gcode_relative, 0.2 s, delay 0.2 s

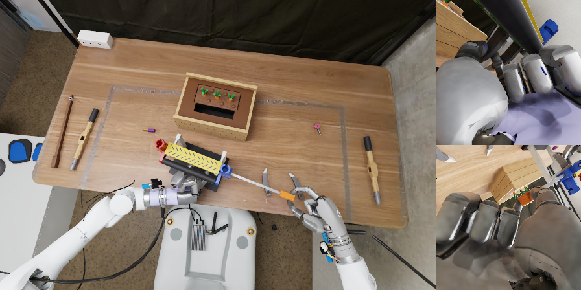R 384 -270 163, 30 81 -51, -94 35 1, 17, tips -60 -147 228, -57 -173 229, -30 -142 132, -10 -145 128, 10 -152 121. L 477 21 117, 89 -37 26, -39 -92 4, 5, tips -49 165 210, -50 180 213, -24 158 120, -4 160 116, 15 166 107. Camera 337 -46 882, 26 2 -96, 8 -100 0

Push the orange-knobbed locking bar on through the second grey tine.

T1 G91 G1 X1.7 Y5.4 Z0.3 A0.0 B0.0 C0.0 S0.0
T2 G91 G1 X0.0 Y0.0 Z0.0 A0.0 B0.0 C0.0 S0.0
